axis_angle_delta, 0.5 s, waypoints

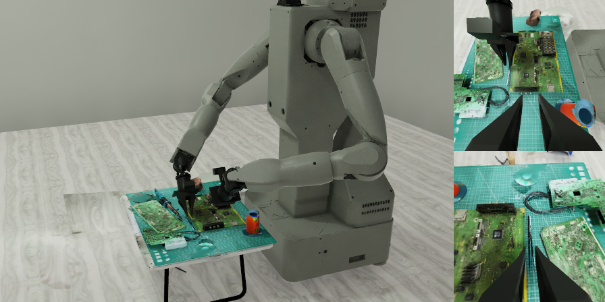R 512 37 35, 3 66 -75, 100 -4 0, 16. L 429 167 129, 0 -70 -71, -100 -1 1, 28. Camera 934 1717 926, -31 -89 -34, -95 33 0

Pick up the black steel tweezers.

right position: 0.2 0.8 -1.2; rotation: -0.05 0.00 1.00 1.1; gripper: 1.5
left position: 0.0 0.0 0.0; rotation: -0.17 -0.42 -0.89 0.2; gripper: 2.7
